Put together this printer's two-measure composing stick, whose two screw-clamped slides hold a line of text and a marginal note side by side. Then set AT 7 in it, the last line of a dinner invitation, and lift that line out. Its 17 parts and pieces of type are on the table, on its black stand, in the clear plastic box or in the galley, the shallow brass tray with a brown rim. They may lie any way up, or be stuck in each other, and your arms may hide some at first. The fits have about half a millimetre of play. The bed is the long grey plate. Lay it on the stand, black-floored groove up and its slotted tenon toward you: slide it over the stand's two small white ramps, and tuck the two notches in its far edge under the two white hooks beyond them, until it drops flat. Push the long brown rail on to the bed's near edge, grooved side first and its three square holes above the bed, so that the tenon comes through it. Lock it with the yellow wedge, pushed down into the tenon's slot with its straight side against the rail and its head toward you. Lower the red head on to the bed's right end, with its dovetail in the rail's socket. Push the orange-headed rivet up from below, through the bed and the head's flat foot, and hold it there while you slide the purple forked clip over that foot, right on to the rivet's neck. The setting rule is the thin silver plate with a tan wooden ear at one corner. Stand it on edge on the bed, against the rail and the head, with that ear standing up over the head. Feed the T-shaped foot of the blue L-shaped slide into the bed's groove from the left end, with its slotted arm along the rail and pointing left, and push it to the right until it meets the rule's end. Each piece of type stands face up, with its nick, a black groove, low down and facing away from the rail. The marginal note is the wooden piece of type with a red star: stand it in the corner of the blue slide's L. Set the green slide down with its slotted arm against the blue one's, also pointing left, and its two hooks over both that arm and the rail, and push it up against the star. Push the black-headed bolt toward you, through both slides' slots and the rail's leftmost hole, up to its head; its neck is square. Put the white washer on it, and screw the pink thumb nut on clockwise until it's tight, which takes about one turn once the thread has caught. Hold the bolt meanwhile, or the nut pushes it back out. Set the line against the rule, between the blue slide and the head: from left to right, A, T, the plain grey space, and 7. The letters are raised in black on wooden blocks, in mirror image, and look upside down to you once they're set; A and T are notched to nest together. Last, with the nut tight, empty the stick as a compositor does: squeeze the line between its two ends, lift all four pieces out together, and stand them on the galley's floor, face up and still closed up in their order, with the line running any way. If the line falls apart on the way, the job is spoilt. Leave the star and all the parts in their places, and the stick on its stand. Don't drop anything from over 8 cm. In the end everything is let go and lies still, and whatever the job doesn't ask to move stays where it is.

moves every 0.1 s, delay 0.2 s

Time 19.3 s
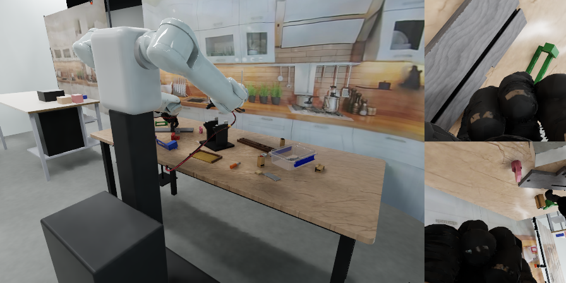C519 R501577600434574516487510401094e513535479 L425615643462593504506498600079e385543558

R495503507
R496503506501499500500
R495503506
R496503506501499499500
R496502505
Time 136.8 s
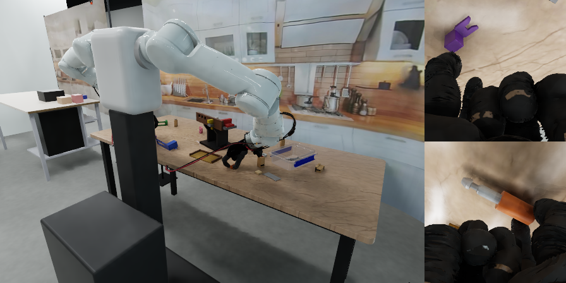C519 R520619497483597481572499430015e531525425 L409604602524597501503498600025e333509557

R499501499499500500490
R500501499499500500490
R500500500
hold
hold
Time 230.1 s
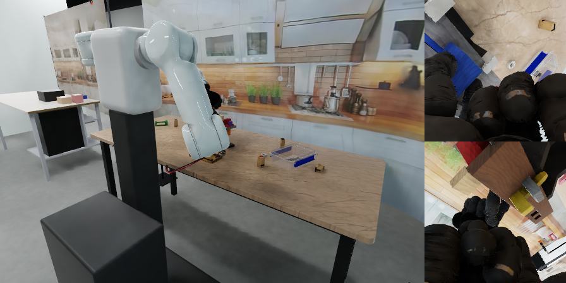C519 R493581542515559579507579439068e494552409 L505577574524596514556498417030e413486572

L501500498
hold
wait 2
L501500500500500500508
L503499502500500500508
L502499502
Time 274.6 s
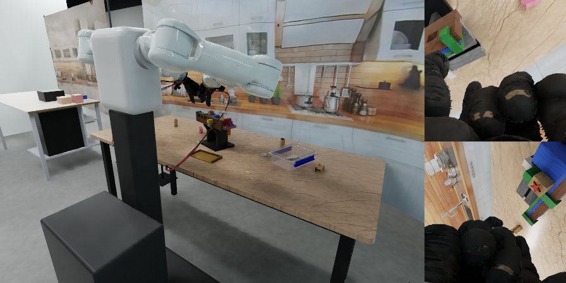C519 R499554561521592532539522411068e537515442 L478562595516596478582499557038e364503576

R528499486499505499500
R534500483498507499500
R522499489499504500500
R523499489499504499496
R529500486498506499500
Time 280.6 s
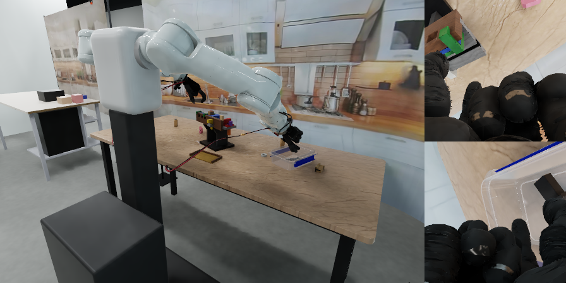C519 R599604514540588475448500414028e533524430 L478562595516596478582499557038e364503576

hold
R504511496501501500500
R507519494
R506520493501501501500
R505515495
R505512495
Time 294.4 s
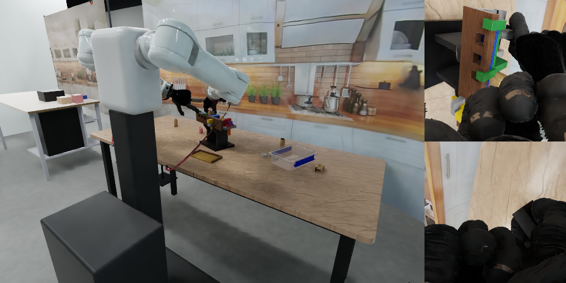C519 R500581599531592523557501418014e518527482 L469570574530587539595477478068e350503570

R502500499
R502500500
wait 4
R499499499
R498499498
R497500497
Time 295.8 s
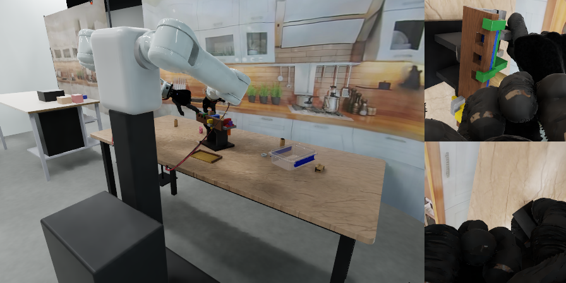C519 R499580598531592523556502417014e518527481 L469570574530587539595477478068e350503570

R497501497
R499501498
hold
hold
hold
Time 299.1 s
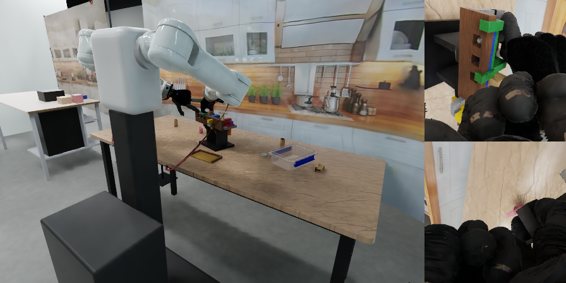C519 R496581596530593521557500418018e519528479 L469570574530587539595477478068e350503570

R498481498
R496473497
R496468496
R498478498
R501491501
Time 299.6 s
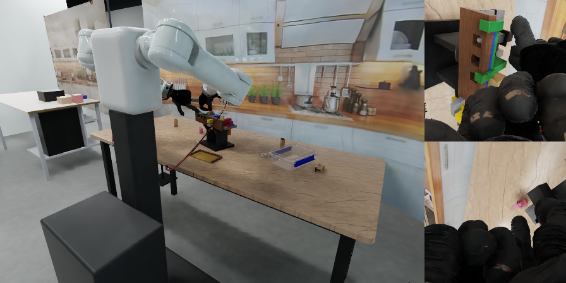C519 R493572594530593521557500418018e520527478 L469570574530587539595477478068e350503570

R502500500
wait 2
R512500490500501501500
R524500479499502501500
R524500479
R522500480 L508496506496500501500
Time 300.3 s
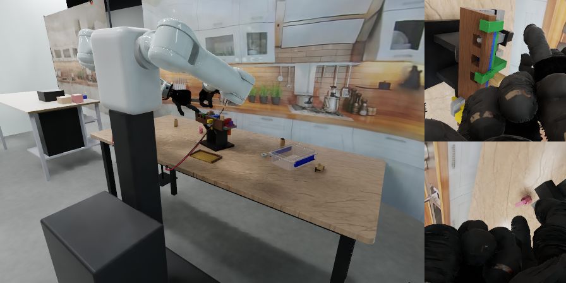C519 R498569590530593521556501417018e523526475 L469570574530587539595477478068e351503571

R523500477500501501500 L516492513492500502500
R528500475 L522486519492500501500
R517500484 L515490513495500500500
R518500484499502501500 L515492512494500501489
R521500479 L517494512490501502489
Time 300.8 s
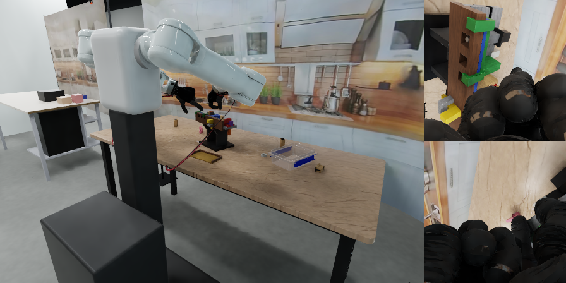C519 R509569580530593520554500416018e530525463 L475567578528592529595477481068e355502573

R529500475500502501500 L521489517489500501500
R518500483 L513493512493500501500
R518500484500502500505 L514495512494500501477
R521500480500502501505 L516498512490500502477
R529500475499503501500 L520497516489500502494
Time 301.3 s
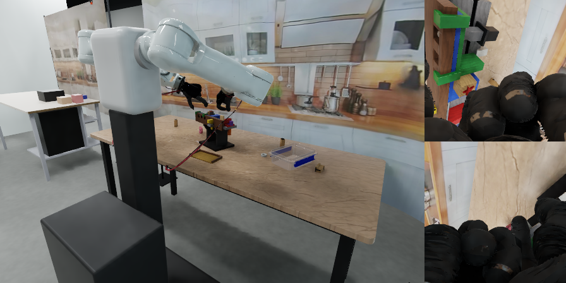C519 R519569571528594518553501415020e533523453 L482566583524596511596478484044e363502576

R518500484 L513498511493500501500
R517500484500502500505 L513500512493500501477
R521500479500501501505 L516504512489501502477
R529500475499503501500 L519504516489500502493
R520500484 L513503510493500502500e520509500
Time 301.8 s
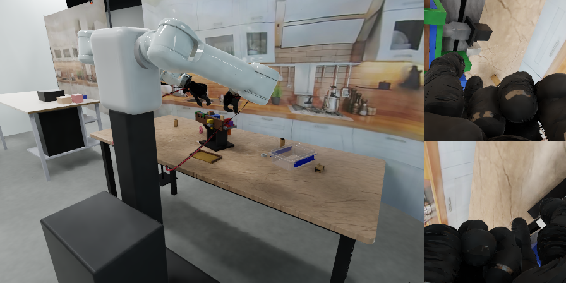C519 R530569560527595517550501413026e536520444 L490566589521598493597478487012e374503578

R518500484 L514506511493500502489e523511499
R522500479500501501500 L518511512489500502489
R530500474499503501500 L520514515488499502500
R520500483 L514509510492499501500
R519501484499502500512 L508514506496499501500
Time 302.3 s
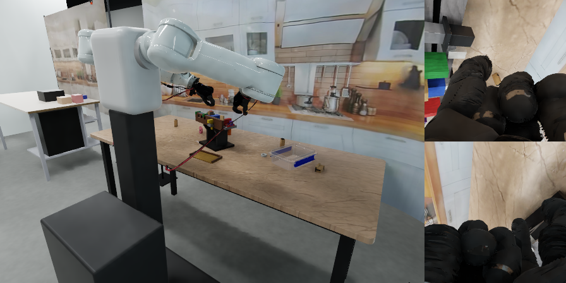C519 R541569550526595515547501412026e537516435 L498570595517596476598480490000e388507577

R522502479499502501512 L505521504497500501500
R530502474499504501506 L504527503496500501500
R520501483 L503518501
R518508485 L501508500
R520515482500501500500
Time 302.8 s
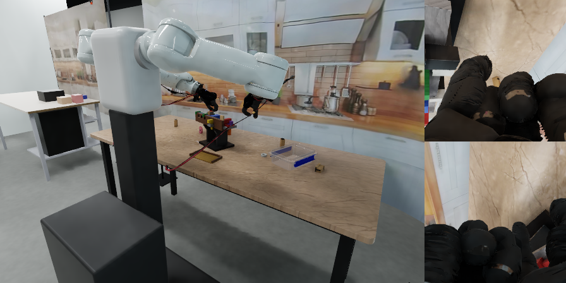C519 R552570541526596512543500410037e537513428 L501579597516594470598481492000e398512575

R526521476498503501500
R515513485
R509520492499502500500 Le503495501
R506530494500502501500 Le503494501
R505539491499502502500 L500500502
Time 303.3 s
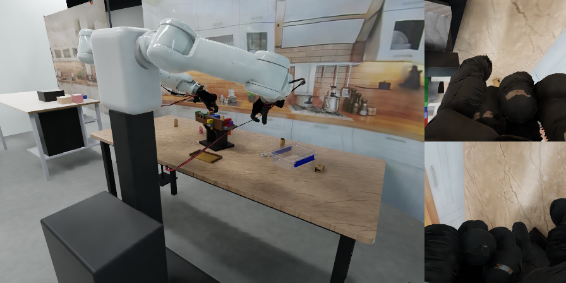C519 R560576534526596512541500409037e536513425 L501579597516594469598480492000e400512574

R502525494
R499525498
R499529501499501500500
R497533498
R498526499499501501500
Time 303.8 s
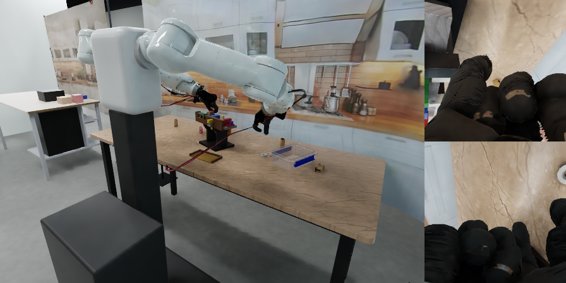C519 R562591532525596510539499408037e535517427 L501579597516594470598481492000e400511574

R499515499
R499512500
R499513501
R498514500
R498512499 Le502494501
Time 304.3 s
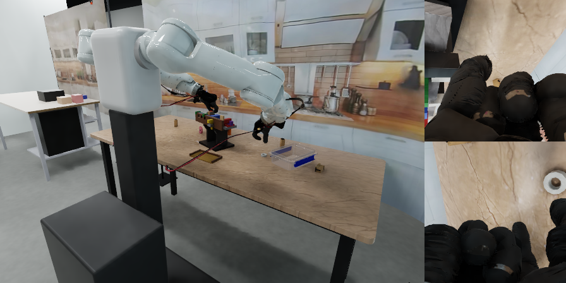C519 R562600532525597509538499407037e535521430 L501579597516594470598481492000e400511574

R498510500500501501500 Le503494501
R498509500 L498501501
R499509500
R499509500
R498508500
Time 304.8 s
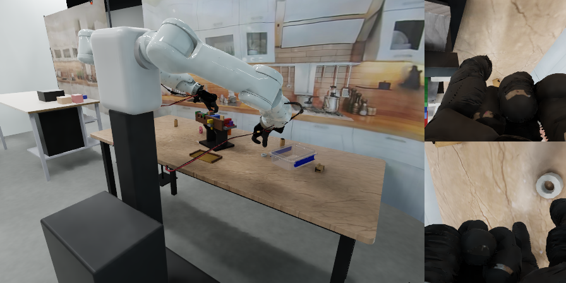C519 R562604532524597509537499407037e534523432 L501579597516594470598481492000e401510575

R498504500
R499502500
hold
hold
hold
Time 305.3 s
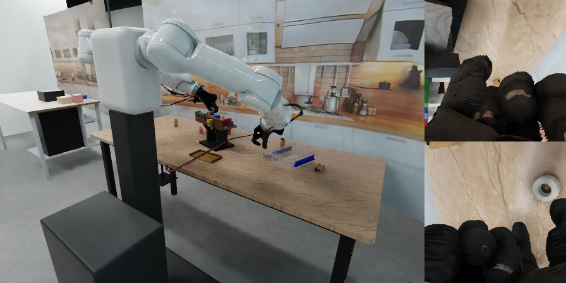C519 R562606532524597509537499407037e534523432 L501579597516594470598481492000e401509575

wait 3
L500502499
L499503499
L497505498501501500500
L497506498
L497504498
L497502498
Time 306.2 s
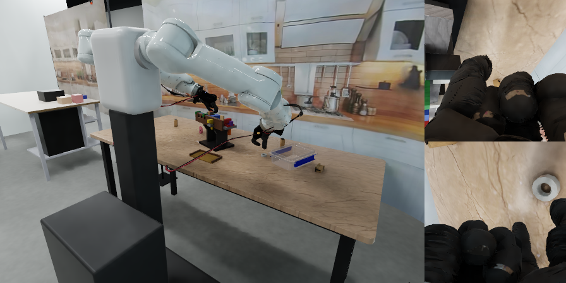C519 R562606532524597509537499407037e534524433 L500580597516594470598480491000e400509575

L497501499
L498501499
L498501499
L497500498
L496500499
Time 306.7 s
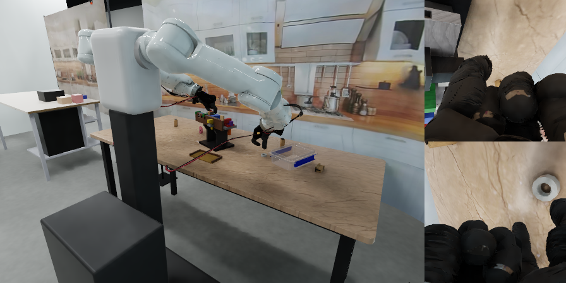C519 R562606532524597509537499407037e534524433 L499580596516594471598480491000e398509575

L496500499
L497500499
L497500498e499495501
L497500499e499494501
L496501499
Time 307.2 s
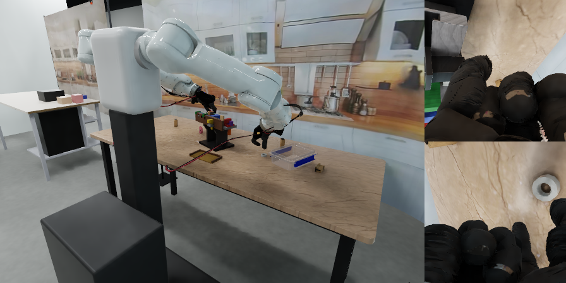C519 R562606532524597509537499407037e534524433 L498580595517594470598480491000e397509576

L496501499
L496500499
L497501499
hold
hold
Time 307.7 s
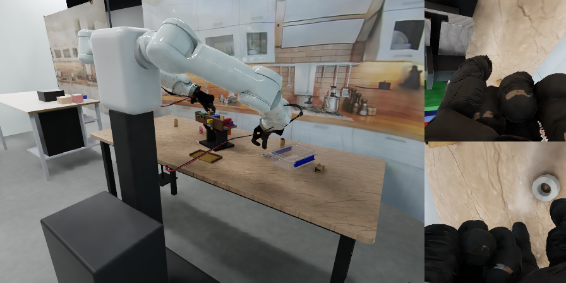C519 R562606532524597509537499407037e534524433 L497580595517594471598480491000e395507576

hold
L498501499
L497501498
L496501498
L496501497
L496501497
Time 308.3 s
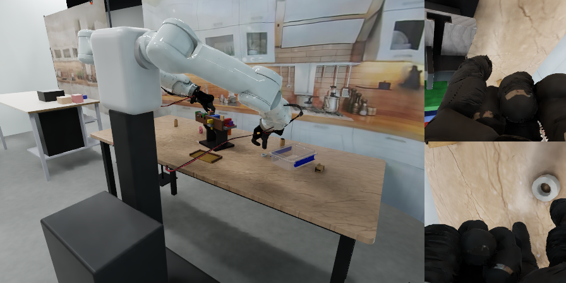C519 R562606532524597509537499407037e534524433 L496580595517594471598480491000e394507577

L496501497
L495501497
L495501497
L495502497
L496502497
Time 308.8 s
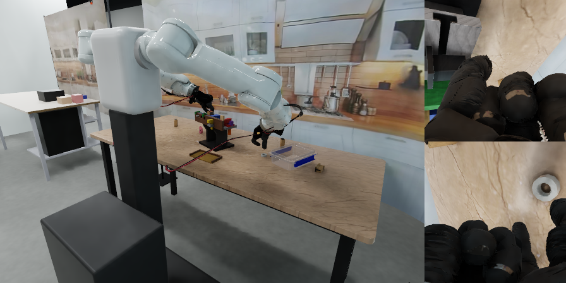C519 R562606532524597509537499407037e534524433 L494579594517594471598480491000e392506577

L497502497
L498502498
L498502498
L498502498
L498502498
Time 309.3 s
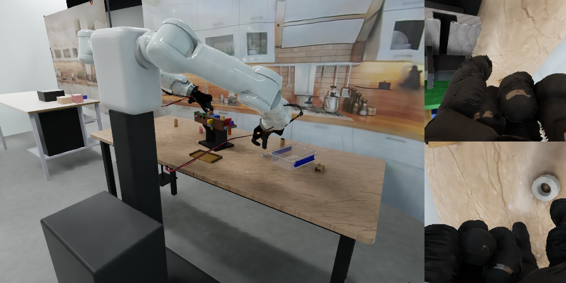C519 R562606532524597509537499407037e534524433 L494579593517594471598480491000e391506577

L499502499
L499502499
L499502499
L499502499
L499502499
L499502499
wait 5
L499501499
L499500499
L499499499
L499499499
L498499499
L498499499
L498499499
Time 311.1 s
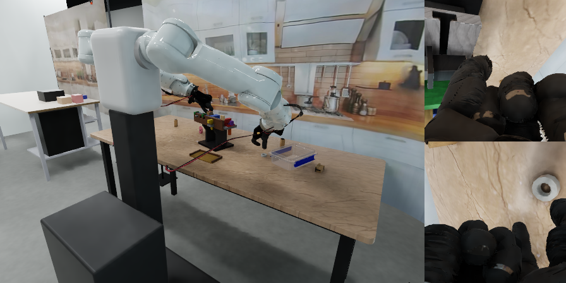C519 R562606532524597509537499407037e534524433 L493579593516594471598480491000e390506577

L498499498
hold
hold
hold
hold
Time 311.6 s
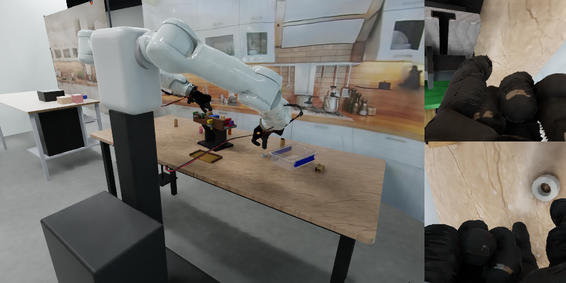C519 R562606532524597509537499407037e533524433 L492579592516594470598481491000e389506578

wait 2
R502510501
R503518502
R502521501
R501514500
R502511500499501499500
R502510501
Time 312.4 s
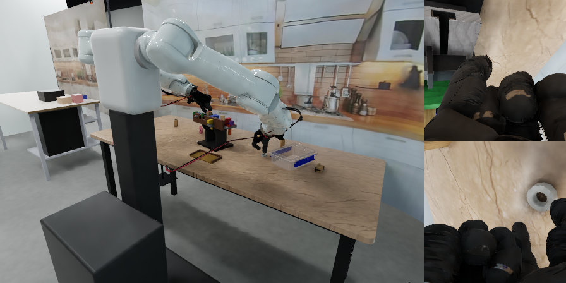C519 R563612533524597509537499407037e533527436 L492579592516594470598480491000e389506578

R501509501
R501507500
R502507500
R502508500
R501506500
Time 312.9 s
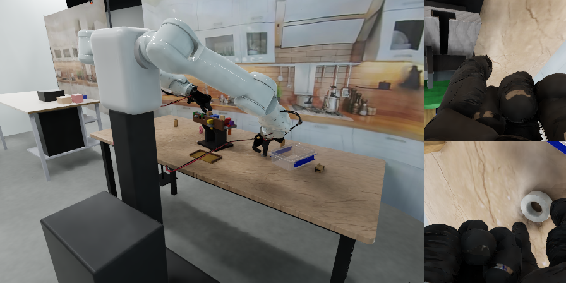C519 R564616533525597508537499407037e532528439 L492579592516594470598480491000e389506578

R500503500500500500494
R500502500500500500494
R500503500500500500491
R500503500500500500493
R500502499500500500473
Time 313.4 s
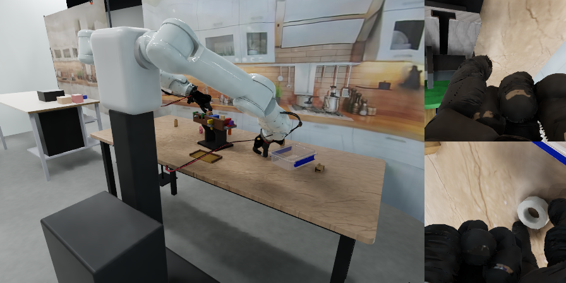C519 R564618533525597508537499407029e531529440 L492579592516594471598480491000e389506578

R500502499500500500476
R500502499500500500478
R500502498499500500478
R499502498499500500478
R499501498
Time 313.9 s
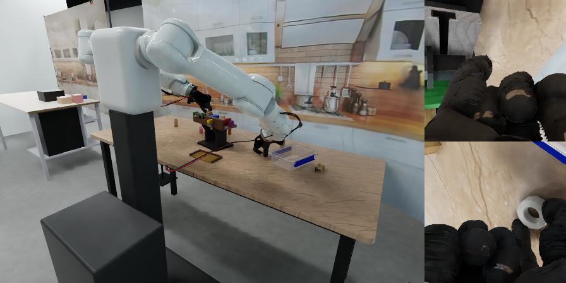C519 R564618534525596509537499407027e531530441 L492579592516594471598480491000e389506578

R500501498
R500501498
R500501499
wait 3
R500492499
R500484499
R501476502
R502472506
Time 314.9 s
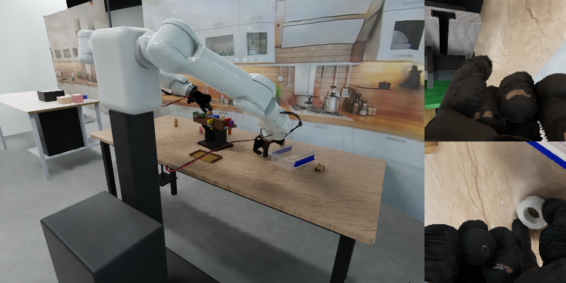C519 R563617532524597506537497407027e532529439 L492579592516594471598480491000e389506578

R503479507
R503488506
R502493505
R502494505
R502494505
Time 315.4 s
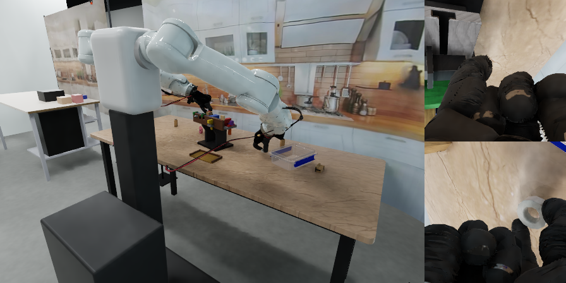C519 R563612532524597507537497407027e533526436 L492579592516594471598480491000e389506578

R502494505
R502495504
R501497502
R501498501
hold
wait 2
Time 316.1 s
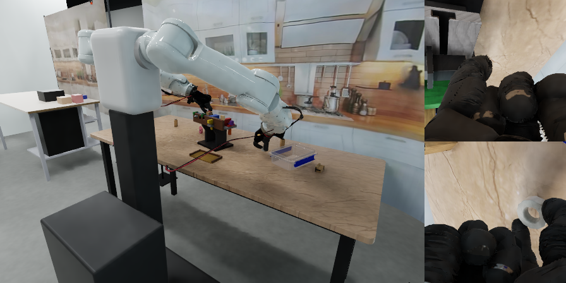C519 R564610533525597508537498407027e533525433 L492579592516594471598480491000e389506578

hold
R490491496505505504490
R481481492510510508490
R476482486510511509490
R476485486510512510490
R477486488511511510490
R478487488510511509490
R479488488510512510490
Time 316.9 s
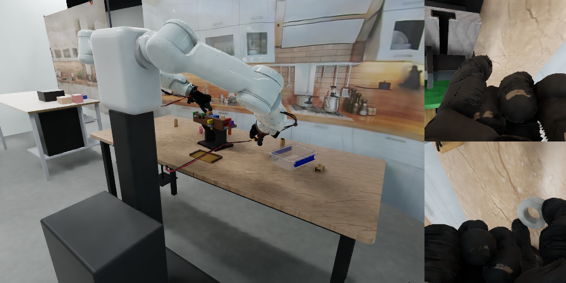C519 R555599530512596525514524404027e531522420 L492579592516594471598480491000e389506578

R478488489510511510490
R479489489510511510490
R480489490510511510490
R480490490510511510490
R480489491511512510490
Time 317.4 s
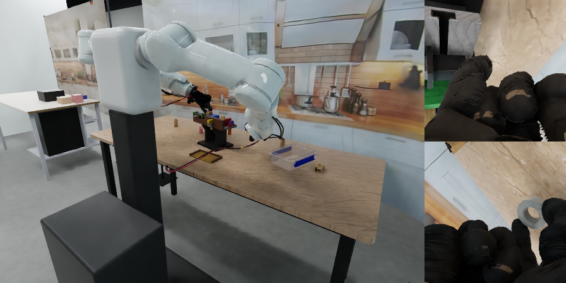C519 R546591526504590543486543411027e529518410 L492579592516594471598480491000e389506578

R480489491511511510490
R479490491510511510490
R481490492510511510490
R480490493511511510490
R481490494509509507490
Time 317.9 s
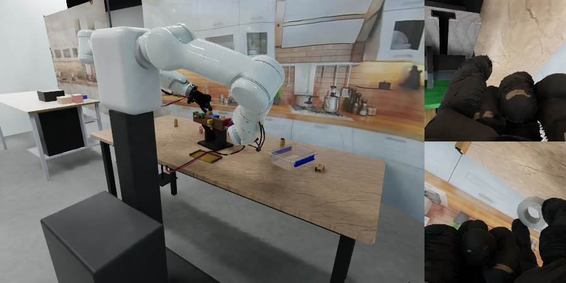C519 R538583522501579561458556428027e527517406 L492579592516594471598480491000e389506578

R479491495506506504490
R481490496501500494490
R480490497496495486490
R482492498493494484490
R482491500494494484490
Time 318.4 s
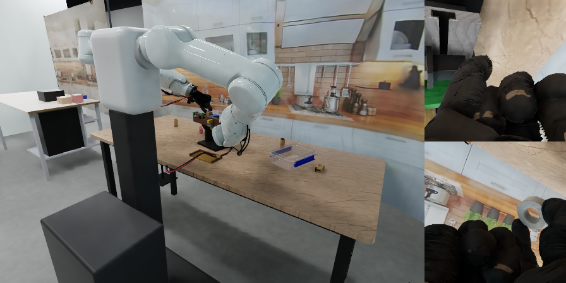C519 R529577520511575565460563434027e526517404 L492579592516594471598480491000e389506578

R482492501494494484490
R481494502493493484490
R482494505494493484490e497502497
R482496506494494484490e496506498
R482499506494495485490
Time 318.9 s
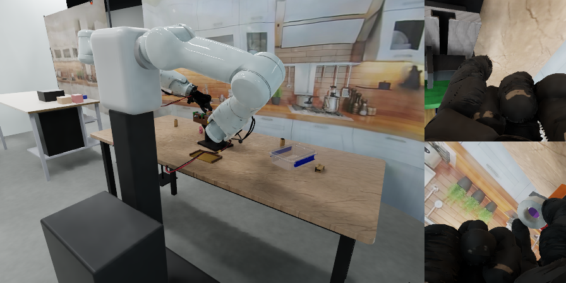C519 R521573521527576559488564424027e527515404 L492579592516594471598480491000e389506578

R480500508494494485490
R482500510494493485490
R482500511494493485490
R483501511494494484490
R483502511494494484490
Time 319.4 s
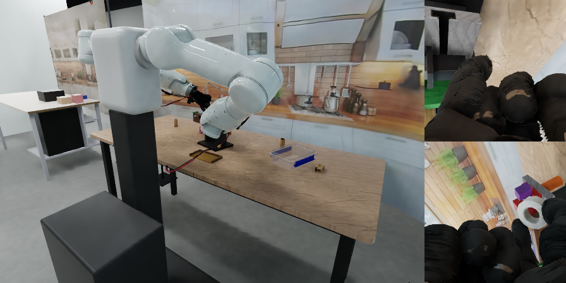C519 R513573525544572555515554417027e526519405 L492579592516594471598480491000e389506578

R483502512494494484490
R483502513494493484490
R482501513494493484490
R483501512495494484490
R483501513495494484490
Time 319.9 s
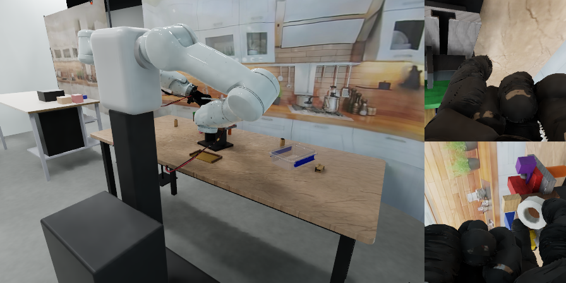C519 R506574531559561552540534415027e525525410 L492579592516594471598480491000e389506578

R483503513494493484490
R483502513494493484490
R483502513494494484490e494517513
R482502513494494484490e494517515
R482502513494494484490
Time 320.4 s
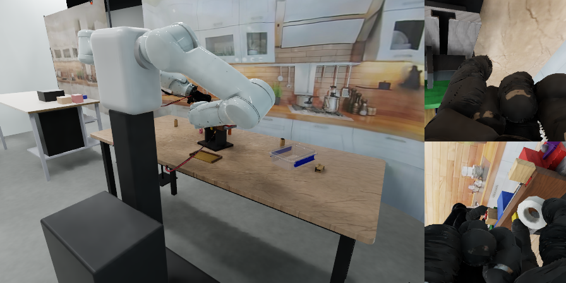C519 R497575538571545554558507419027e524533417 L492579592516594471598480491000e389506578

R482502513494493483490
R481502514494493484490
R481503514494493484490
R481502514494493483490
R481503514494493483490e506501537
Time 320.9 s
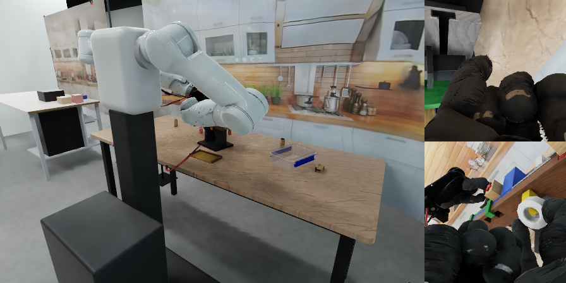C519 R490576544576529558564481426027e523538427 L492579592516594471598480491000e389506578

R480502515494493484490e508497542
R480500517495492482490
R479500517495492482490
R479503516494493483490
R478502517494493483490e499490550
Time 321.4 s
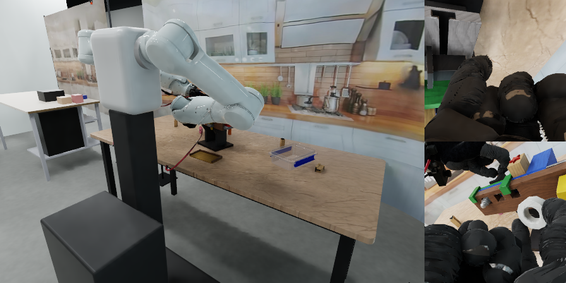C519 R481577551575512565562452438027e524538446 L492579592516594471598480491000e389506578

R477502517494493483490e498485555
R477499520495492481490
R477501521495492482490
R479497524496491477490e477434589
R488494519499493484490e479454556
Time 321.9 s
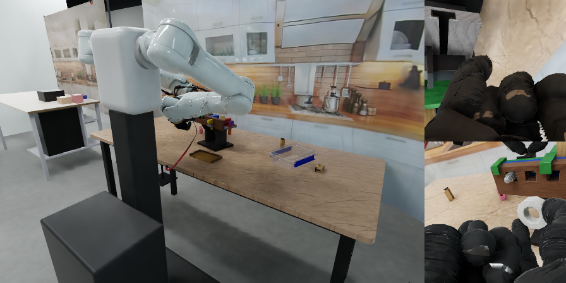C519 R470581558570502572552429452027e521530472 L492579592516594471598480491000e389506578

R489494518500494489490
R491501515497496489490
R489501515497496490490e476478528
R492499514499496492490
R498498511500497495490
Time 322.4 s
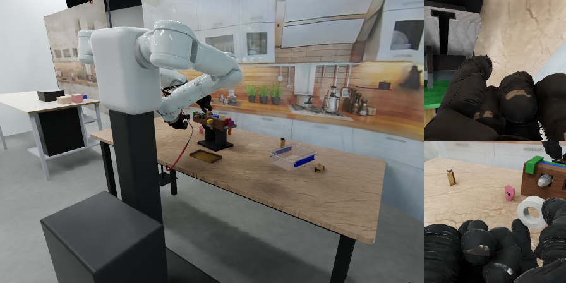C519 R463580567562491578538416460027e511511496 L492579592516594471598480491000e389506578

R503500507
R505500506e490480511
R505500505e488477512
R505496508501499497490
R506499507
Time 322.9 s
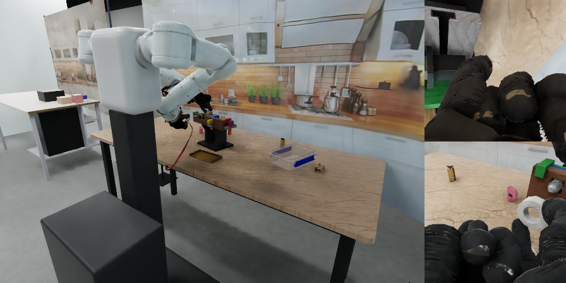C519 R464580570560490579537415461027e507505501 L492579592516594471598480491000e389506578

R504501503
Re491487507
Re491488507
R499498502
hold
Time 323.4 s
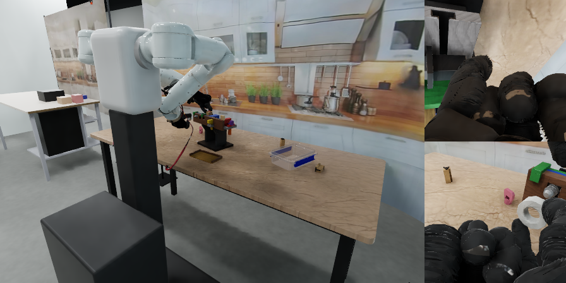C519 R466580572561489579535415461027e504500503 L492579592516594471598480491000e389506578

hold
hold
hold
hold
hold
